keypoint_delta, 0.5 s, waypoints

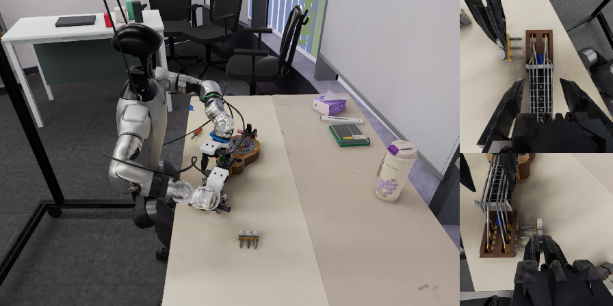R -27 720 738, 31 70 64, 90 1 -44, 7. L -59 698 842, -23 87 -44, -89 -1 46, 58. Camera 768, 0 59 81, 100 0 0

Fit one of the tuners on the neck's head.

R500500500506500497494500504 L495525490506501496498501501
